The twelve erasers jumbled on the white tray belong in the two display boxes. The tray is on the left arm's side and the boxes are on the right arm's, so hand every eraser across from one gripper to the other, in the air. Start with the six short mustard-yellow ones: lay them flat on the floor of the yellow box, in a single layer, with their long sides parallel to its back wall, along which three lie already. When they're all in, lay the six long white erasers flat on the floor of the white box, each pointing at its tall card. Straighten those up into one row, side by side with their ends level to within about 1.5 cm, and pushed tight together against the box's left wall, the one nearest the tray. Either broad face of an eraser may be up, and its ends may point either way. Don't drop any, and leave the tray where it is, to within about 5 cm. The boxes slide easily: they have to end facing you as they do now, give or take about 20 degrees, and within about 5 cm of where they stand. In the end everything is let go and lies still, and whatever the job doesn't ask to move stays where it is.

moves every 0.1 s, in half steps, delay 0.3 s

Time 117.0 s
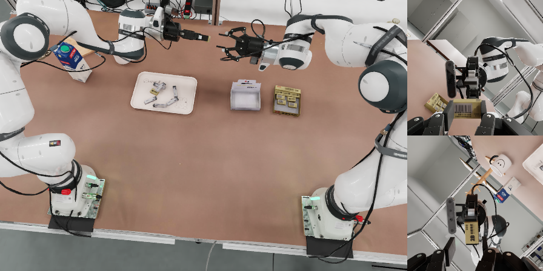C566 R513695439403501524484570431042e617620337 L505695441597501476484429431039e368636378

R470504505
R466506505
R467508507
R471508509
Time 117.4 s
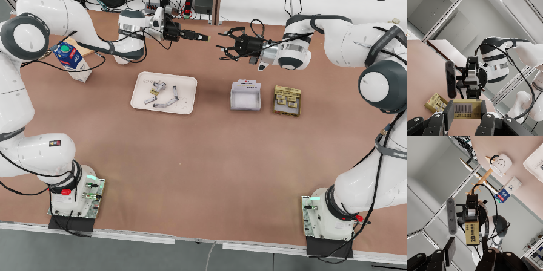C566 R512694439403500524483570430042e617620338 L505695441597501476484429431039e368636378

R473506509
R475506508
R475506508
R475506508
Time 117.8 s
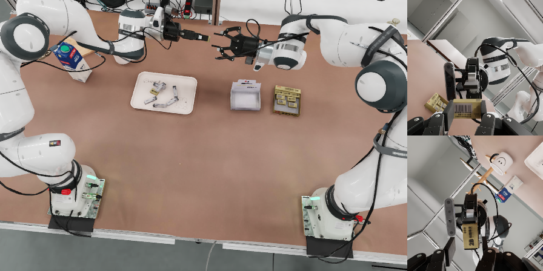C566 R508695440403500524482569430042e615621339 L505695441597501476484429431039e368636378

R478506506
R484506505
R490506503
R494506503
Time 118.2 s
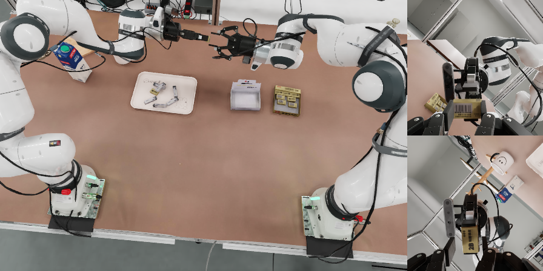C566 R505695441403500524482569430042e615622340 L505695441597501476484429431039e368636378

R494506503
R494506503
R496506502
R496504500
hold
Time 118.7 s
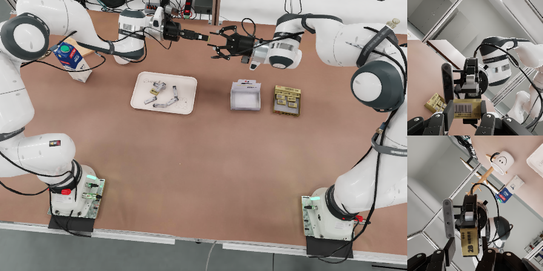C566 R504695441403500524482569430042e614623340 L505695441597501476484429431039e368636378

hold
hold
hold
hold
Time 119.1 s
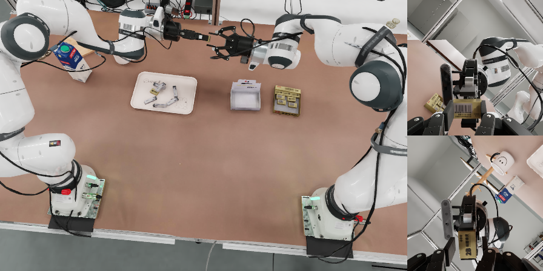C566 R503695441403500524482570431042e614623341 L505695441597501476484429431039e368636378

hold
hold
hold
R502498498500500502460
